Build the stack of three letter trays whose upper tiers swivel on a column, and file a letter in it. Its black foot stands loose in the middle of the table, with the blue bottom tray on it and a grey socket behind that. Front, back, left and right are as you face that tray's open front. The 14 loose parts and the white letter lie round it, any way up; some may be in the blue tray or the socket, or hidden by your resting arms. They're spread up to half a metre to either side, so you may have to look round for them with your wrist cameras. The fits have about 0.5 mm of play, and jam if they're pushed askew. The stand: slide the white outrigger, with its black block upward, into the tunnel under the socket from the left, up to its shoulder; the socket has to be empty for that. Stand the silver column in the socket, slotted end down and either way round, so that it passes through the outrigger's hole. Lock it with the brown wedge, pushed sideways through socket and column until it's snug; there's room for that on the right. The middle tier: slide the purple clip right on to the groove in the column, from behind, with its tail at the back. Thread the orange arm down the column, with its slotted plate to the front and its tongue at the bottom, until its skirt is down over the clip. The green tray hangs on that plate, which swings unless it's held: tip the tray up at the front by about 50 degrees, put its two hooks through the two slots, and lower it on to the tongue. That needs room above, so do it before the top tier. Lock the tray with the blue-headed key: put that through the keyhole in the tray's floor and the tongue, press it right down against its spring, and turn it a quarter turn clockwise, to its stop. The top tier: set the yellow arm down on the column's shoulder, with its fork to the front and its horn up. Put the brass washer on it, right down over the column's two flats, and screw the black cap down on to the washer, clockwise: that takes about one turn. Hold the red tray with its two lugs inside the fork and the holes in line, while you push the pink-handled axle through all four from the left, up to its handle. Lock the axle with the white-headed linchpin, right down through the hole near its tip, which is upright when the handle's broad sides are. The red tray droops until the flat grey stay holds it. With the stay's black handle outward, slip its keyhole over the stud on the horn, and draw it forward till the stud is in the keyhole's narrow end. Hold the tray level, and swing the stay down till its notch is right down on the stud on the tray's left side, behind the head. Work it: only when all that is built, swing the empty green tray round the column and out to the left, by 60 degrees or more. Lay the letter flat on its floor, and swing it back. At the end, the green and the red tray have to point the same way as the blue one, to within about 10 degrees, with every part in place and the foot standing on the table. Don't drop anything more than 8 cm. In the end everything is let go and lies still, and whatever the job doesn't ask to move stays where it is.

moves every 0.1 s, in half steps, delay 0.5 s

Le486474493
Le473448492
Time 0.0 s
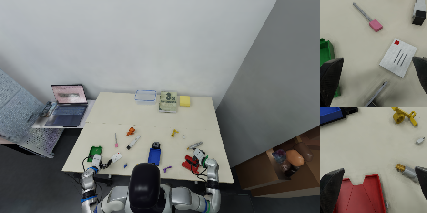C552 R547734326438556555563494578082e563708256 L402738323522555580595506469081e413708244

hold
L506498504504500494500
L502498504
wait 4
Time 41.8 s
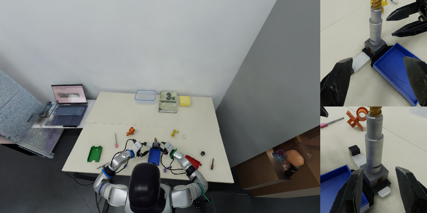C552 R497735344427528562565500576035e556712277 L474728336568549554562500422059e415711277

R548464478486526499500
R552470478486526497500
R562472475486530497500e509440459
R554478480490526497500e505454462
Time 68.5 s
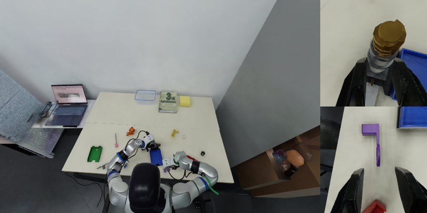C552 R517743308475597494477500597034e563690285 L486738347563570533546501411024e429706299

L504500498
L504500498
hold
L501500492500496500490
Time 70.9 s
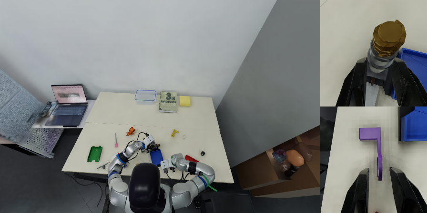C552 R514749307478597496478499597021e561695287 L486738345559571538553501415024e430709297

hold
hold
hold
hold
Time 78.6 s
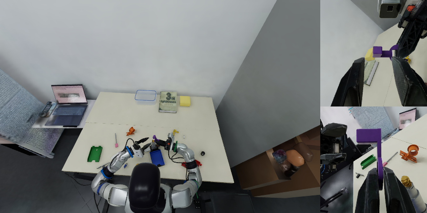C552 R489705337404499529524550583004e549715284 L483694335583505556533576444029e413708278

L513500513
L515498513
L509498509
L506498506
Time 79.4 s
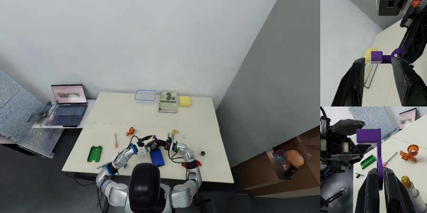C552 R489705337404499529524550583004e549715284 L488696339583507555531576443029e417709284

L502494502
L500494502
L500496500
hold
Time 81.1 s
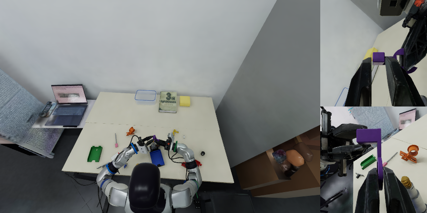C552 R489705337404499529524550583004e549715284 L488696340583507556532576444013e417709284

R500500500500500500510
hold
hold
hold
hold
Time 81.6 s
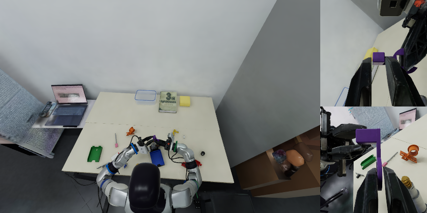C552 R489705337404499529525551583010e549715284 L488696340583507556532576444013e417709284

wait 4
R508500497 L484510525502498506490
R518500495 L468520550503494512490
R525500494 L455524567507492515490
R517498493 L464516551505492510490
R513496489 L458528557499486512490
R515494483502494504500 L453540567495482516490
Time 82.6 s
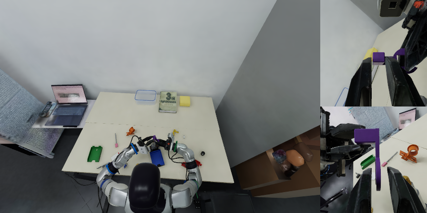C552 R489705337404499529524551583015e549715284 L488696340583507556532576443013e417709285

R525500492 L461538561495490516490
R527498492 L468548558487490515490
R527498492 L472558554481490515490
R525500494 L476558546479490512490
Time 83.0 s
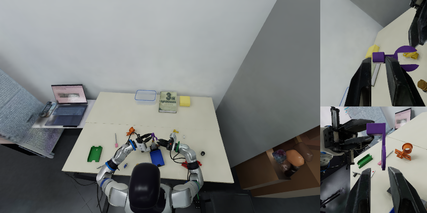C552 R492706337405500530526550582017e551715283 L483699347582510557528579446013e417708286

R519516491508502497500 L479560545473490512490
R513532487515502493500 L481562541465490511490
R502554494523504486530 L486558531459490509490
R490564499525504482530 L489554519457490507490
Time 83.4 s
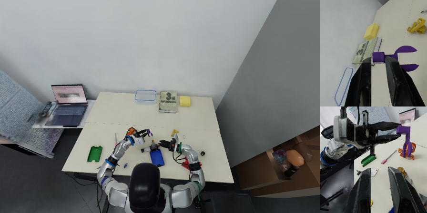C552 R496705335404499528524550583017e553714281 L476708358575522563525578442013e418706289

R485564507524506478518 L498544506456492501490
R487562513522510474500 L504536498456494499490
R487554515520510473500 L506530494456496499490
R487548517518512473500 L508528495456496499490
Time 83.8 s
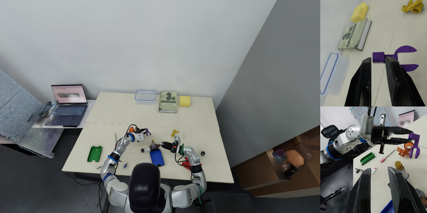C552 R499708333404499529525546585022e554715277 L472719366569539562523569431013e422706293

R487546519516510471500 L513528491456496497490
R485544519516510471500 L517528489454496495490
R485538517516508475500 L525522486460498493490
R487532515514508479500 L527514484466498493490
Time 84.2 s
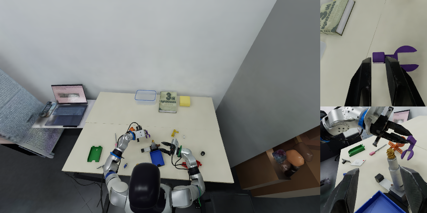C552 R496717334405505532532530590046e552718275 L471728367564556552525549417013e426704298

R489528513511506481500 L527508484474500494490
R493522512509504485500 L523502490482500497490
R495518508507502488500 L521498494486502495490
R495514508505502492500 L521496494490502495490
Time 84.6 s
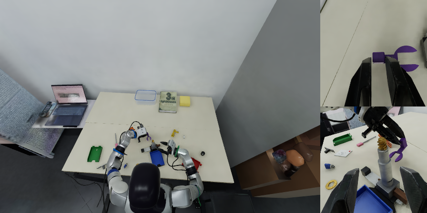C552 R494724337409515539541516590046e550719276 L473733365564567538528525407013e430702302

R496514506505504492500 L523496494490502495490
R496514506505504490500 L523494494490502495490
R496512506505502490500 L523496494488502495490
R496510502505500492500 L516494495492502497490
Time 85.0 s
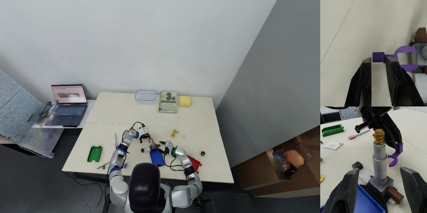C552 R492727339412521542544507590046e549719277 L476736362565571528530510405013e434701304

R498506502 L514492497
R500506502 L510488501
R500506500 L512486501
R500504500 L512486501
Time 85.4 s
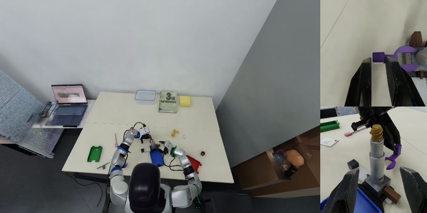C552 R491729341413523544546503589046e548720277 L478737361566571524531503405013e436701305

R500504500 L512486501
L508490503
L506494500
hold
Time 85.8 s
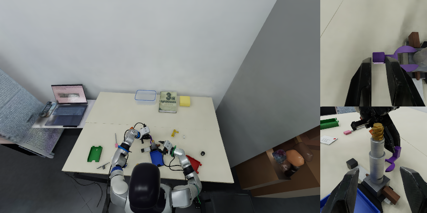C552 R491729341413524544546501589046e548720277 L478738361566572522532500405013e437701306

hold
hold
R488504505500500500495
R477506510500500500495
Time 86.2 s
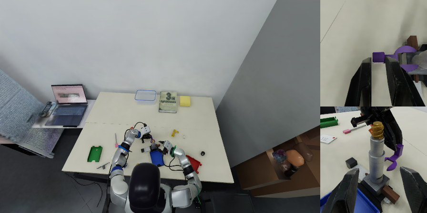C552 R491730341414524544546500589046e548720277 L480737361567571522530500405013e437700306

R475510514
R481510513
R489508509
R489506507
R489504509
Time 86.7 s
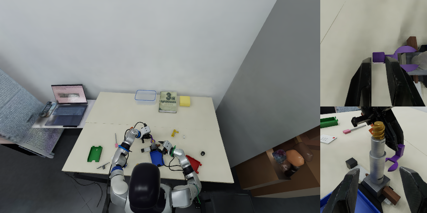C552 R489730341414524544546500589043e547720278 L480736361567571521530500405013e437700306

R485504509
R487506511
R489504507
R494502506
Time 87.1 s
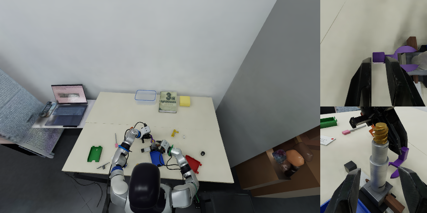C552 R486731343414524544546500589041e544721280 L480736361567571521530500405013e437700306

hold
hold
hold
hold
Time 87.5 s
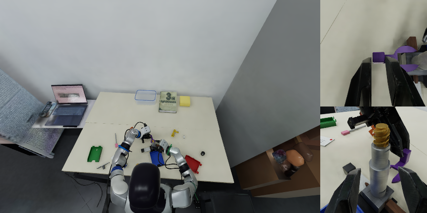C552 R484732344414524544546500589041e543721281 L480736361567571521530500405013e437700306

hold
hold
R500500500500500500460
R500500500500502500460
R500500500500500500474
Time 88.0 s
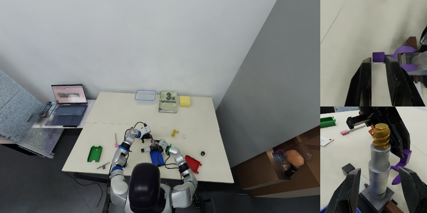C552 R483732344414524544546500589041e542721282 L480736361567571521530500405013e437700306

R500500500500500500478
R500500500500500500478
R500500500500500500478
hold
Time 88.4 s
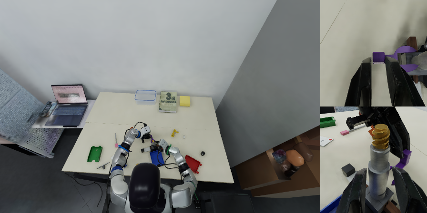C552 R483732345414524544546500589027e542721282 L480736361567571521530500405013e437700306

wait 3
L498506498499502508490
L498510494501504516490
L498510494501502514490
L498508496499502510490
L496504498
L494506498
L496504498
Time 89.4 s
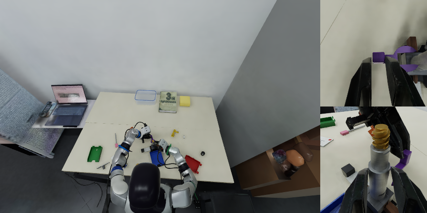C552 R483732345414524545546500589024e542721282 L480736361566572521529501404013e437700306

L496504498
L498504498
hold
L496504500
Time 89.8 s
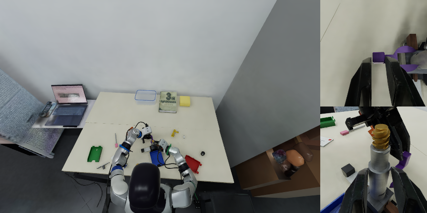C552 R483732345414524545546500589024e542721282 L480737360563575521528503404013e438699306

L496504500
L496504500
L496502502
L496502502
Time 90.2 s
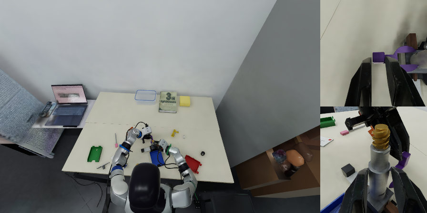C552 R483732345414524545546500589024e542721282 L480737360563575520528502404013e438699306

L496502502
L498500504
hold
hold
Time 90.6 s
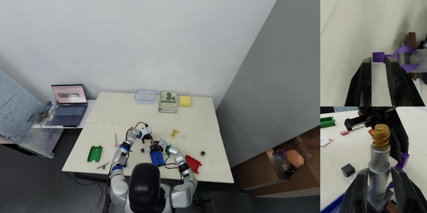C552 R483732345414524545546500589024e542721282 L480737360563575520528502404013e438699306

hold
hold
L502498496
L503498492504500500490
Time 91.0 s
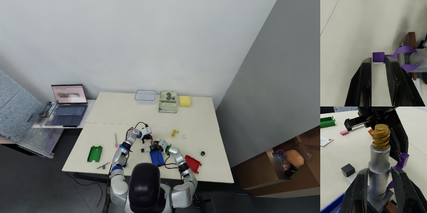C552 R483732345414524545546500589024e542721282 L480738360563575519528502404013e437699306

L503498492
L502500494
hold
hold
L498502500
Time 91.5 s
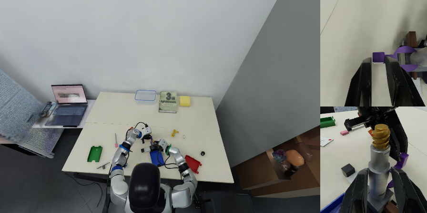C552 R483732345414524545546500589024e542721282 L480738360563575520528502404013e437699306

hold
hold
L498504500
L498504500
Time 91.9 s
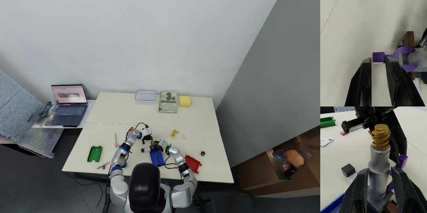C552 R483732345414524545546500589024e542721282 L480738359562576520527504404013e436700306

L498504500
L500502500
L500500498
L501500492
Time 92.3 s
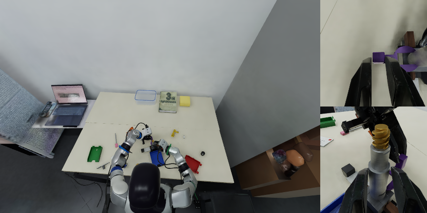C552 R483732345414524545546500589024e542721282 L480738359562575521527504404013e436700305

L503500488
L503500490
L503502492
L503502492
L502502494
L502502494
L502502494
L502502494
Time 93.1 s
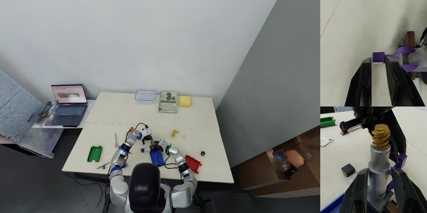C552 R483732345414524545546500589024e542721282 L480737358562575523528506404013e435701305

L502502496
hold
hold
hold
